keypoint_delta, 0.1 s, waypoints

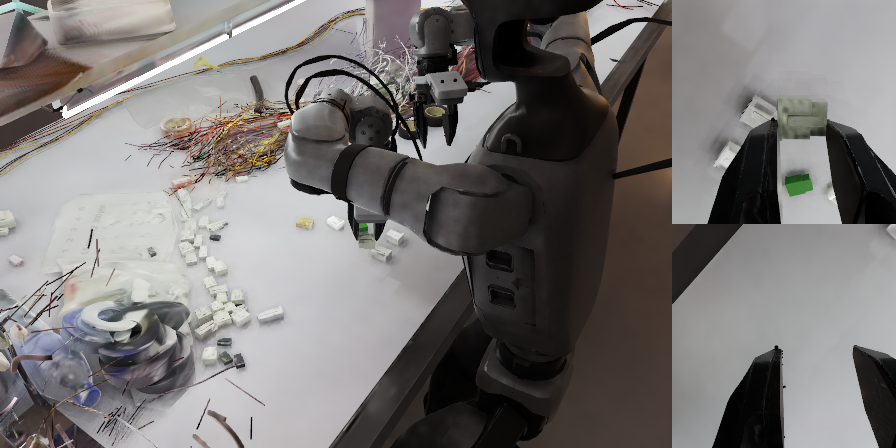R 164 547 895, 9 91 -40, -98 1 -20, 36. L 45 601 723, 1 99 -14, -100 0 -3, 23. Camera 656, 0 63 78, 100 0 0

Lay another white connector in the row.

R501501499493500500502499502 L506501498498498497475498478
